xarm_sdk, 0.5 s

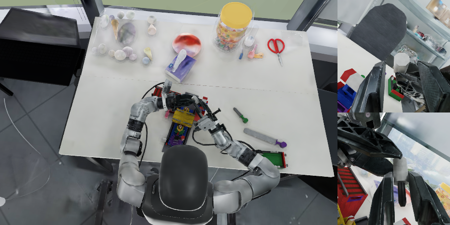R 344 -52 208, 78 60 20, 41 -72 56, 16. L 350 -30 215, 14 -97 21, -80 1 60, 34. Camera -41 37 993, 39 2 -92, 9 -100 2
right.set_servo_cartesian([343.7, -51.5, 208.1, 70.7, -53.5, 143.4])
right.set_gripper_position(154)
left.set_servo_cartesian([350.2, -29.6, 214.5, 70.6, -50.8, 23.5])
left.set_gripper_position(342)

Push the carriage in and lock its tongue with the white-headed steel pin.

right.set_servo_cartesian([343.8, -51.6, 208.0, 70.6, -53.5, 143.5])
right.set_gripper_position(0)
left.set_servo_cartesian([351.6, -37.7, 215.3, 71.2, -50.9, 23.2])
left.set_gripper_position(332)
